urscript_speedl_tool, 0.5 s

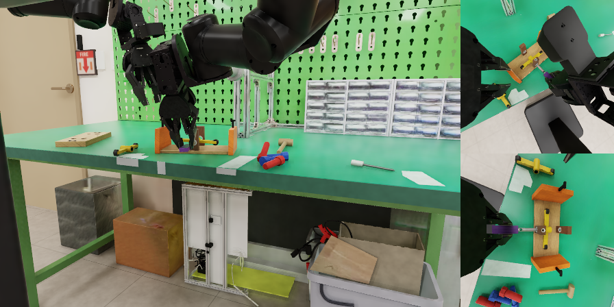R -112 125 776, 10 92 38, 99 -6 -11, 22. L -219 21 873, 25 97 1, -73 19 -65, 32. Camera 172, 0 19 98, 100 0 0

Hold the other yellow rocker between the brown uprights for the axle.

speedl(in_tool([0.000, 0.000, 0.000, 0.00, 0.00, 0.00]), a=5) # right
rq_move(255) # right
speedl(in_tool([-0.025, 0.067, -0.012, -0.07, -0.24, 0.67]), a=5) # left
rq_move(179) # left
